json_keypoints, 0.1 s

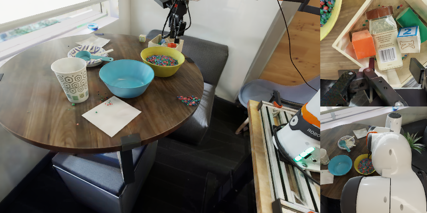R 559 -281 73, 0 0 -100, 61 -79 0, 59. Camera 372 517 365, 19 -72 -67, -93 -34 10
{"arm": {"points": [559.3, -281.5, 192.9, 535.2, -250.4, 72.9, 583.5, -312.6, 72.9]}}

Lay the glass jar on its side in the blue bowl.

{"arm": {"points": [562.0, -282.8, 176.9, 538.2, -252.3, 56.7, 586.3, -314.2, 57.0]}}
